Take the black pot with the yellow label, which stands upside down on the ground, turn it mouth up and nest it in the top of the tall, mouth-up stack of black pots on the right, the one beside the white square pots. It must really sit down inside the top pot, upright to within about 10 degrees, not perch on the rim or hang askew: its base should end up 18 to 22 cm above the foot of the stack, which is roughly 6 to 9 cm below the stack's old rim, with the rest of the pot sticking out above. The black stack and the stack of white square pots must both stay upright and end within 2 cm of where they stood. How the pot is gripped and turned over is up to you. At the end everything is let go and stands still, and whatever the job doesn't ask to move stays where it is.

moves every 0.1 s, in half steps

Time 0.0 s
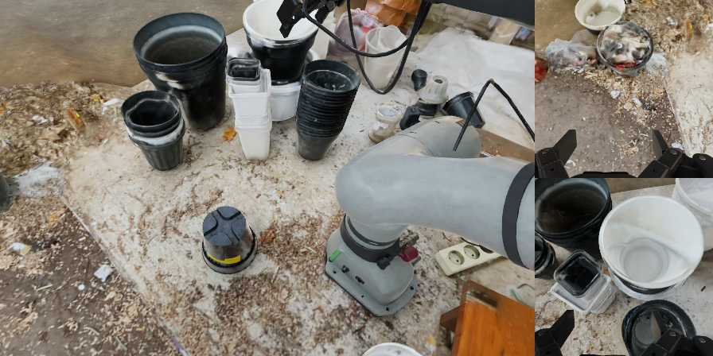C554 R516579405472586543582498557088e588538271 L350581291472588539582501557088e451536179

R501500498 L514510501497506500500
R502500497497500498500 L529520502493510500500
R504500491494498495500 L565544504484520501500
R507498488490498493500 L589558505478530503500
R507498488489498492500 L606570506475534503500
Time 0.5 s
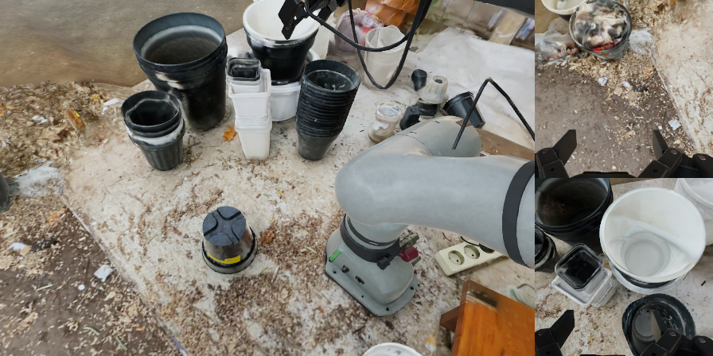C554 R517579403475589538581498558088e587537272 L365592292478592531591508540088e449539175

R508498486487498490500 L604570506476534502500
R509498484486498489500 L604572506474534501500
R509498484486498489500 L605570507474534501500
R509498484487496490500 L607570508473534502500
R508498483487496490500 L606570510473534502500
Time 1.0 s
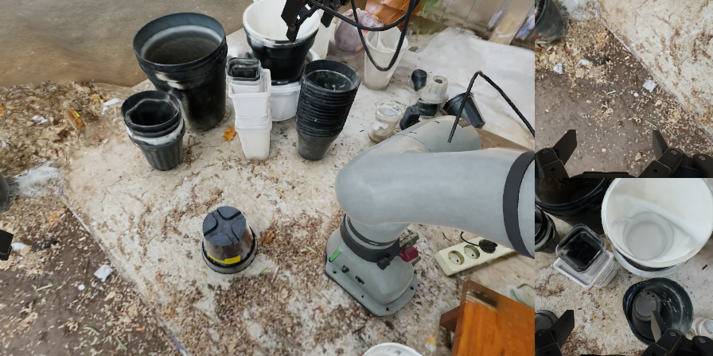C554 R519579399482595526580498560088e585533276 L393611293484598514599516505088e439538171

R511498483487498490500 L604572509473534502500
R509496484486498489500 L603572510474534501500
R508498486486498489500 L604570512474534501500
R507498485487496490500 L604570512474534501500
R509498484487496490500 L606570513474534501500
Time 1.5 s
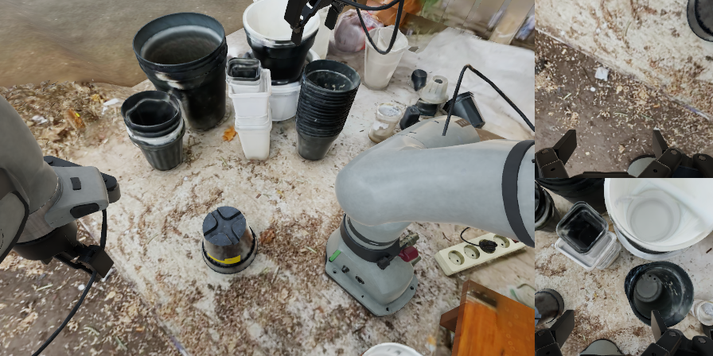C554 R521579394490598514578499563088e583528280 L420630295484599495594514469088e427521188

R511498483487498490500 L604570512474534501500
R509496484487498490500 L606570510473534502500
R509498484487498490500 L604570512473534502500
R508498486487498490500 L603568516476532502500
R508498489489498492500 L603566520476532502500
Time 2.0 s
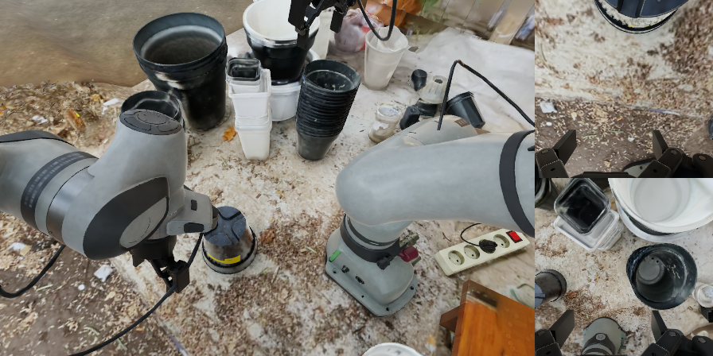C554 R524578390498600503577500564088e581525284 L447648297478595477578503438088e425510225

R505498494492498494500 L589546538483522502500
R504498495 L580530553490510503500
L556510558
L548504549
L530500533
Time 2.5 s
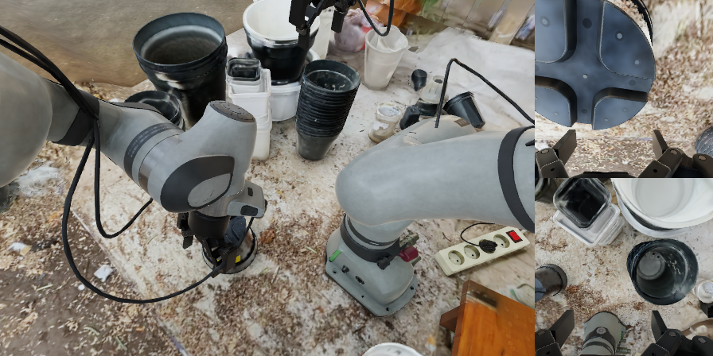C554 R524578389499600500576500564088e580524285 L464654309476593473574500432088e424514255

L517500521
L505502506
hold
hold
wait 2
L502496511
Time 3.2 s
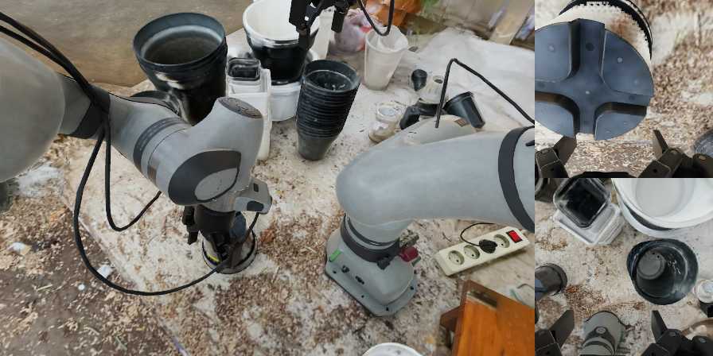C554 R525578389500600500576500565088e580524285 L466654310475593473573500432088e424515258

L504494521503496500500
L507490533506494499500
L508490536506494499500
L513492532504496501500
L512496524502496501500
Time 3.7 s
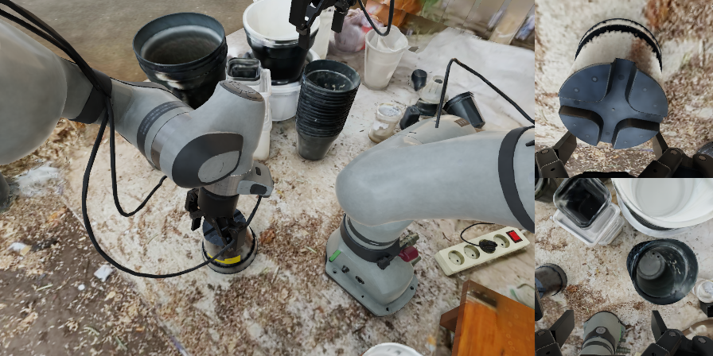C554 R525578389500600500576500565088e580524285 L468652318477594476577502436088e424516260

L512500514
L508500509
L504500505
hold
hold
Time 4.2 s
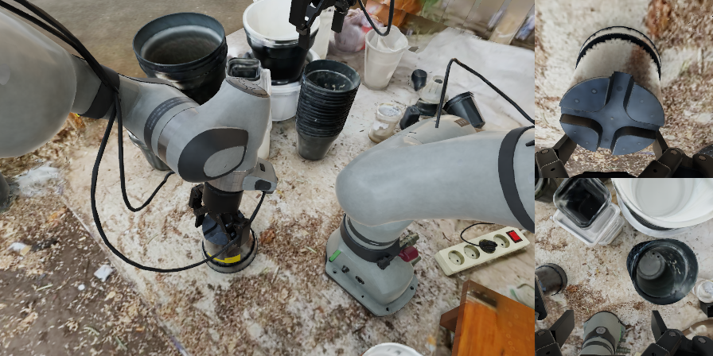C554 R525578389500600500576500564088e580524285 L469652320476594476577503436088e424517262

hold
hold
R498498499 L500500500500502500460
R497498498496500502500 L502500501500500500460
R489496494492500507500 L500498500500500500460
R484494495490500510500
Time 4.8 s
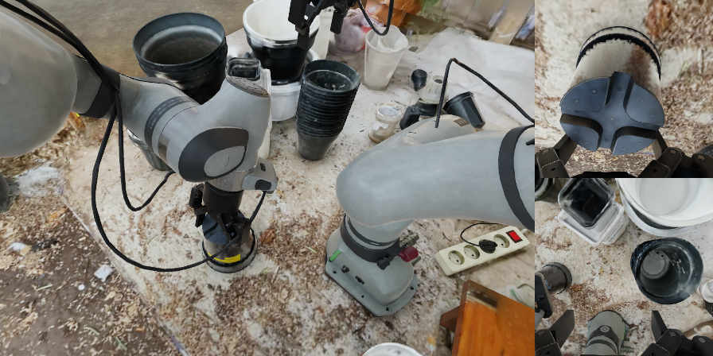C554 R523578388497600497577504564088e581523286 L469652320476594476577503436087e424517262

R478490493488500516495 L500482500
R473488489485500519495 L500468500
R471486488481498521492 L500434500499498494490
R468488489481498521500 L500414497499496492490
R467488490480500523492 L496416505499488479490
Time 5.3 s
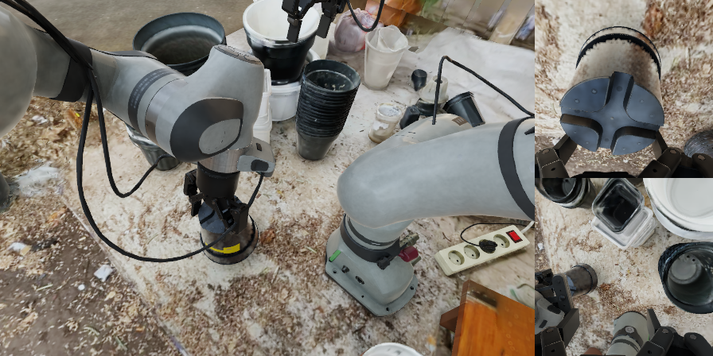C554 R516575385479596483574527562079e582521291 L470638321481595475579499438087e424514253

R468486489480500523500 L498434509500480467490
R470484487481500521493 L493452515499476459490
R466484489481500521500 L491454516500476457490
R467486487482500524494 L500450513500476457490
R468486489482500524500 L498450513500476457490
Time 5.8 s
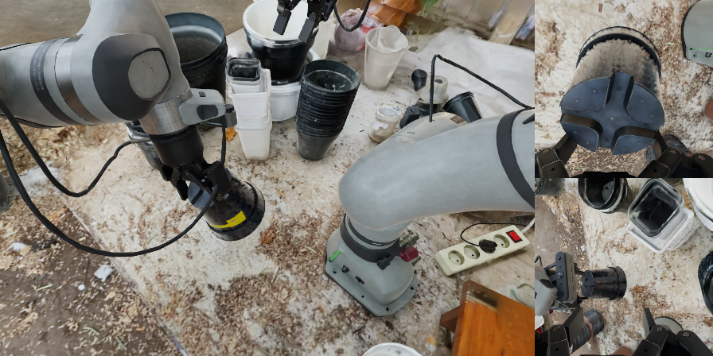C554 R508571381461586467566551555070e583520296 L469624326522594475585469457087e422510239

R470486490480500523493 L496450515500476457490
R467486487481498521500 L495448516500474457490
R467488490482498524493 L498446516501474458490
R467486490482500524500 L498446513501476458490
R470486490482502524494 L499448514501476458490
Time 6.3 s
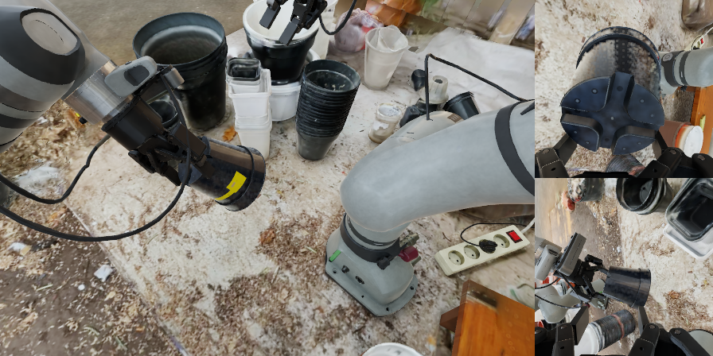C554 R501568378445569453553572544061e584519301 L468610331560578485575438477087e420509231

R468486489481500521500 L497448518500476457490
R468486489481500521493 L497448518501474458490
R467486490482500524500 L495446516501474458490
R469486491482500524493 L496446515501474458490
R470486490482500524500 L495446516501476458490
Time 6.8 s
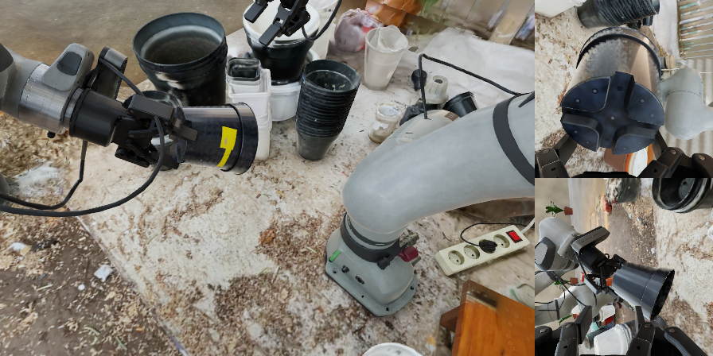C554 R493564374433548443536588531052e585518306 L467596336587549502549413492087e418509228

R469486491483500522493 L495446519501474458490
R469486491482502524500 L494446518501474458490
R469486491480502523494 L495446516501474458490
R469486491480500523500 L494446518501474458490
R470488493484500521494 L495450516503476462490
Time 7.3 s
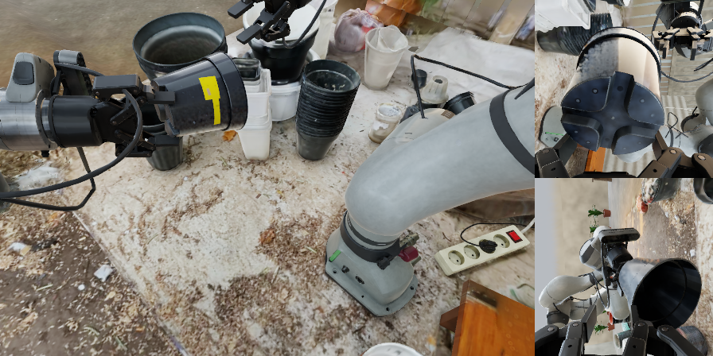C554 R485561370426523437518597514043e585517310 L465582341596514524514401500087e417509225

R474490495487502518500 L495456514503478467490
R485492496490502513500 L498470509501484478490
R490494500496502509500 L498482506500490487490
R495496504 L499490502501496496490
R496500505 L497496500
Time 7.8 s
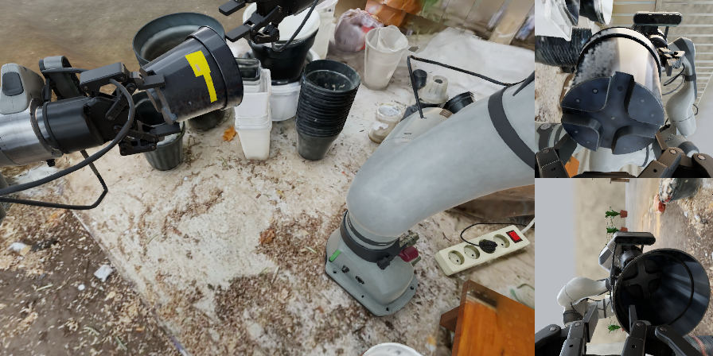C554 R482559369424513436510599508040e585516312 L465577343594500533500400500087e417509223

R499502504
R499500504
R498500506
R499500504
R499500504
R499500504
R499500504
R499500504
R498500503
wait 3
R483500489
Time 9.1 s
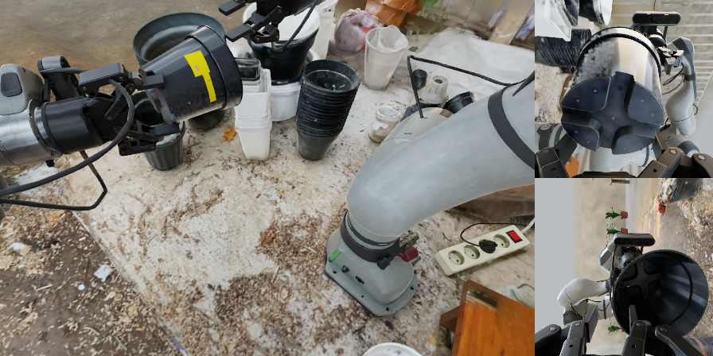C554 R482559369424513436510599509040e585516312 L464577343594500533500400500087e417509223

R469498479
R462500471500498500494
R468498473498500499494
R479498481498500499494
R482500484
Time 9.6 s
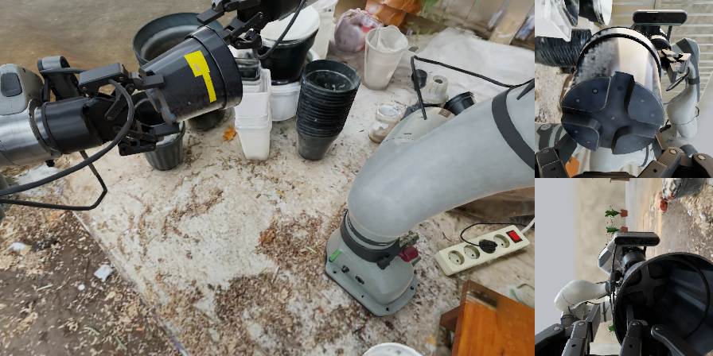C554 R474559363425513435510599508034e585517311 L464577343594500533500400500087e417509223

R492500491500500500483
R495500496500500500484
R500498500500500500469
R500498500500502500479
R500498500500502500483
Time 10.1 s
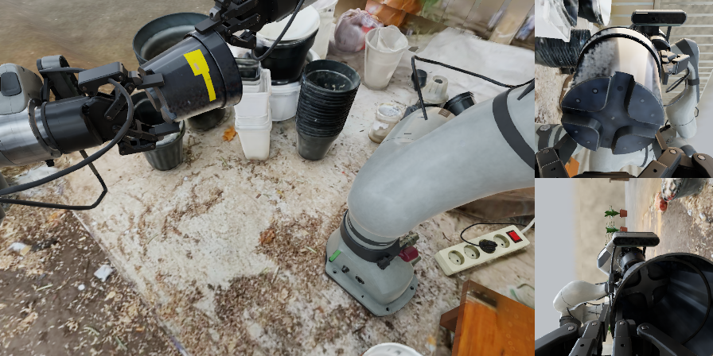C554 R473560363424513436510599508008e585517311 L464576343594500534500400499087e417509223

R501496498500500500488
R501492498 L501506498498500499514
R503492500 L501506498
R514492508 L495506484
R525492519 L489504469
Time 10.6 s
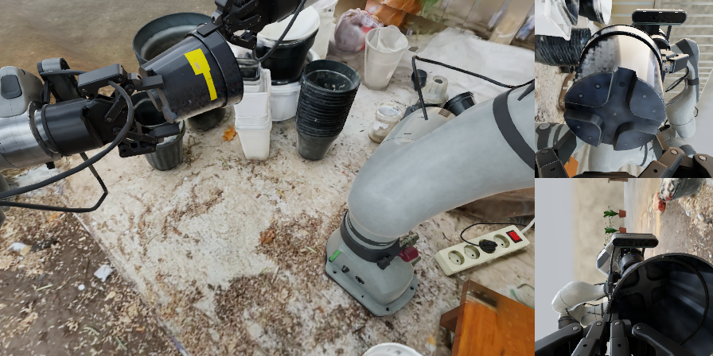C554 R474560364424514436511599509004e585517310 L464577342594499533499400500089e417509222

R544494531509500492496 L481500458
R553502536517498481496 L481496458
R556504532526500469496 L489492474
R554506528529500465496 L493494482
R552508527532500461496 L496494495
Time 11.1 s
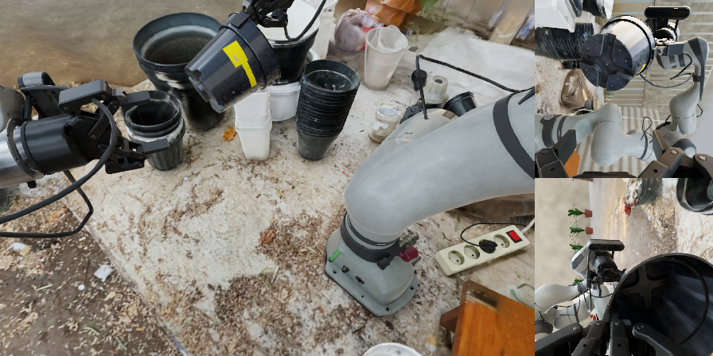C554 R487561373431543442532590528004e585518307 L461577334594500534500400500089e419510215

R551506529532500461496 L497496498
R553508530531500463496 L498494499
R555508527531500463496 L498494499
R557506528531500463496 L498494499
R554508528531502463496 L498494499
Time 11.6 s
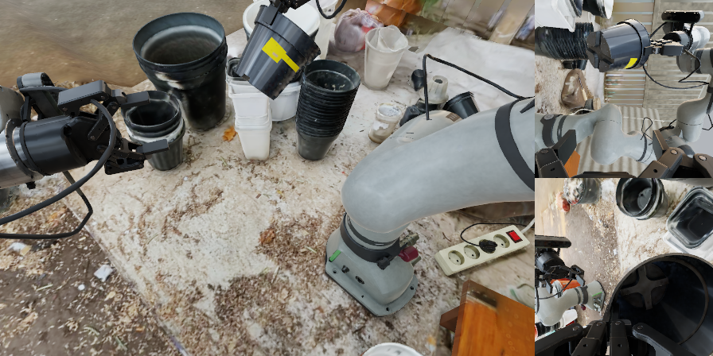C554 R501563381451578460559563551004e583518302 L461577334594500534499400500089e419510215

R553508530531502463496 L498494499
R555508530531500463496
R554506531531500463496
R556506532531502463496
R554506531533502463496
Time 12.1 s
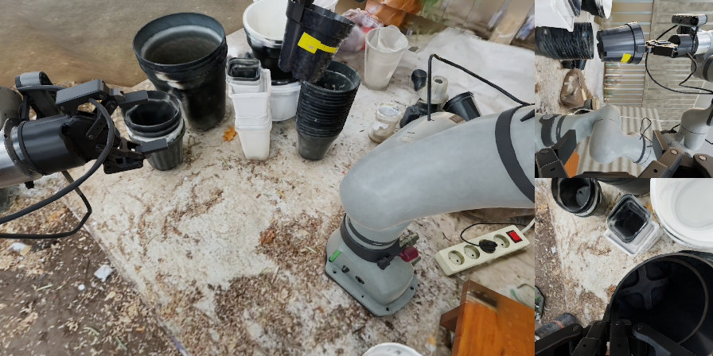C554 R515565389482597485574524563004e581519296 L461577334594499534499400500089e419510214

R554506531533502463496
R550516530530502467496
R550526533523502473496
R539544527514500485496
R527552523506500495496
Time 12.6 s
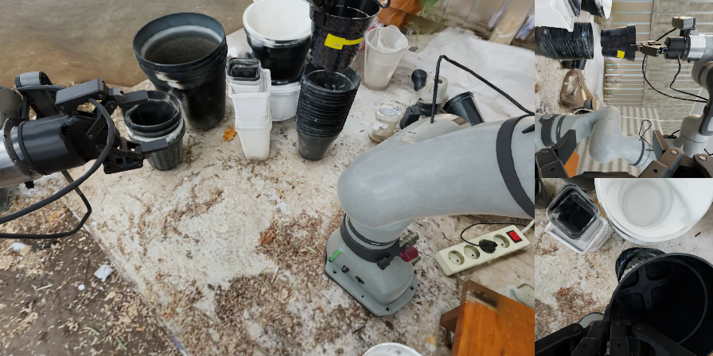C554 R526572396505600505576493565004e579521291 L461577334594499534499400500089e419510214

R518542516
R513526512
R505506504
R503502502
hold
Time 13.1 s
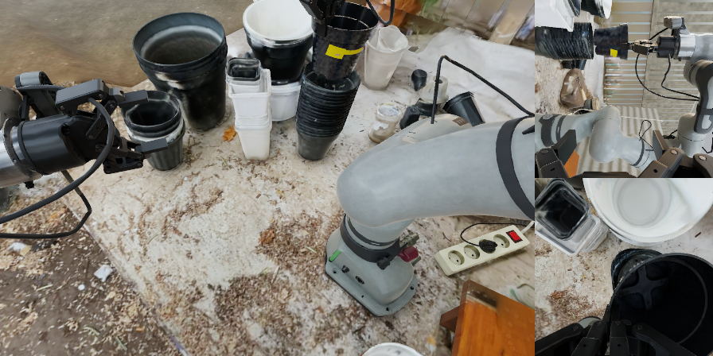C554 R527577398505600505576493564004e580521290 L461577334594499534499400500089e419510214

R504498501
R504498501
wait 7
R502514501
R502526504
R502546507
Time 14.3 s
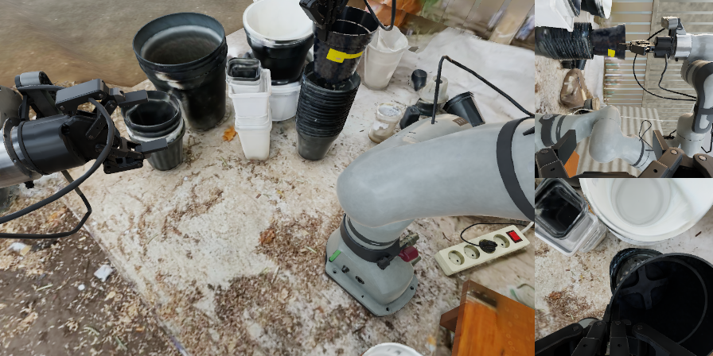C554 R528581399505600505576493564004e580521290 L461577334594499534499400500089e419510214

R502556507
R499558504
R497552500
R496540499
R497536500
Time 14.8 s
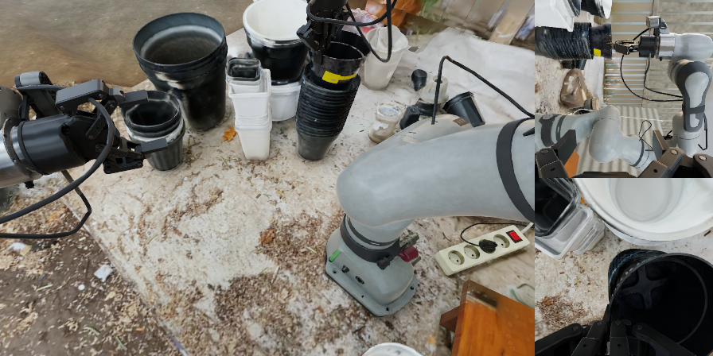C554 R528594399505600506576493565004e580522290 L461577334594499534499400500089e419510214

R499528502
R499522502
R499514502
R499510502
R500508500
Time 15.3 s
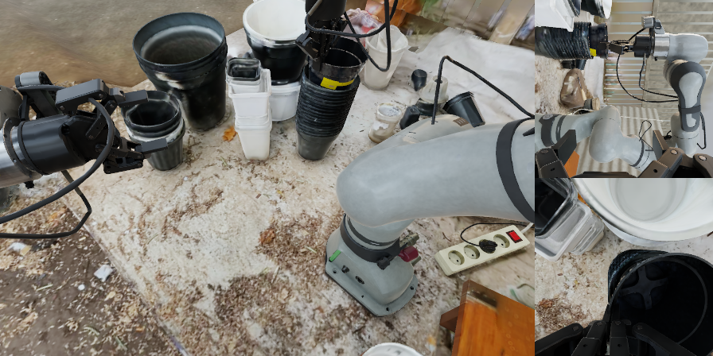C554 R528597399504600506576493565004e580522290 L461577334594499534499400500089e419510214

R500508500
R500508500
R500508500
R500508500
R500508500
R500508500
R500508500
R500508500
R500508500
R500508500
R500508500
R500508500
R500508500501500498516
R500506500501500498516
R500504500501502498534
R497496500502502501526
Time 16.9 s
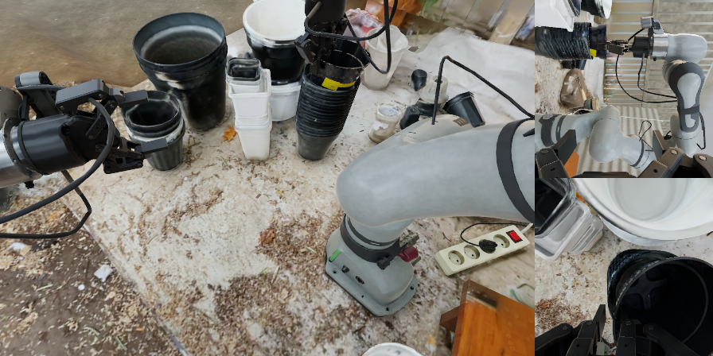C554 R528598399505600507576492564026e580522289 L461577334594499534499400500089e419510214

R497478500500500500529
R497462498500500500520
R495434494498500499536
R493418492499500502527
R493428492499500502537
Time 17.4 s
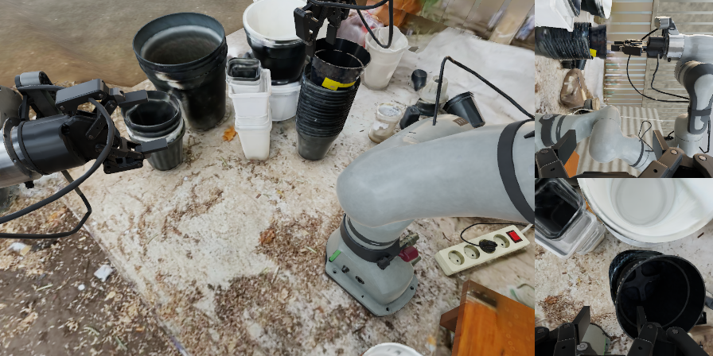C554 R527584398505600507576492564062e580522289 L461577334594499534499400500089e419510214

R496448495497500500530
R495482496498500499522
R496494499498500499513
R497502498
R497500500
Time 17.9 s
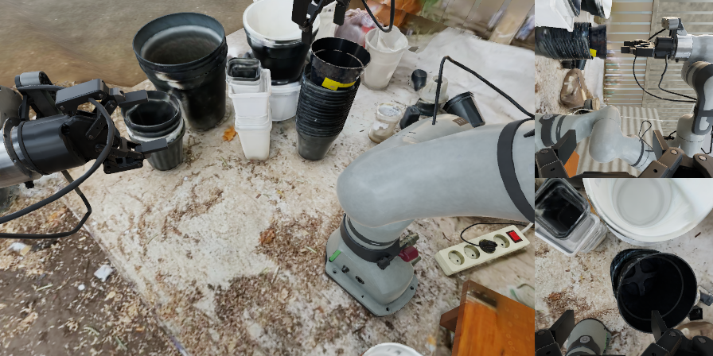C554 R527579398505600507576492564088e580522289 L461577334594499534499400500089e419510214

hold
hold
hold
hold
hold
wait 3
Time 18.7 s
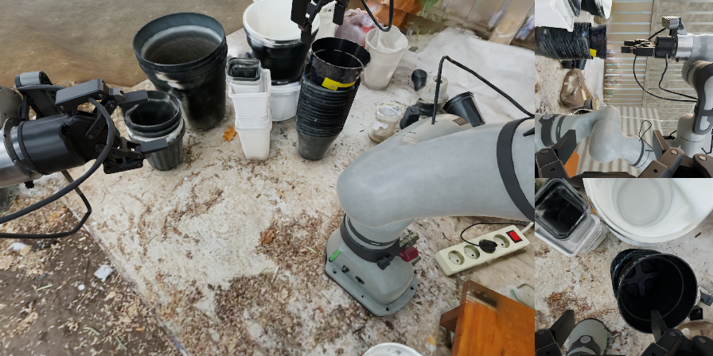C554 R527579398505600506576492564088e580521290 L461577334594499534499400500089e419510214

hold
hold
hold
hold
hold
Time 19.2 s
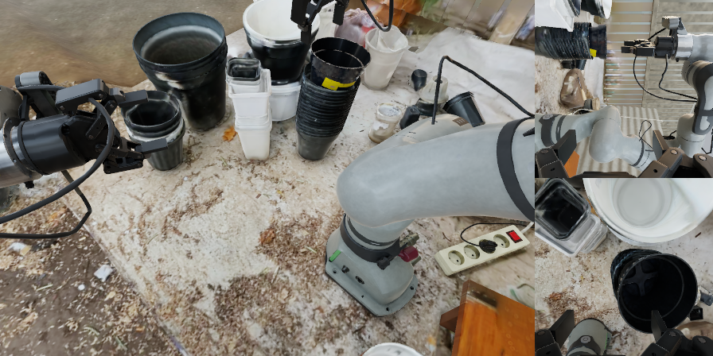C554 R527579398505600506576492564088e580521290 L461577334594499534499400500089e419510214

done
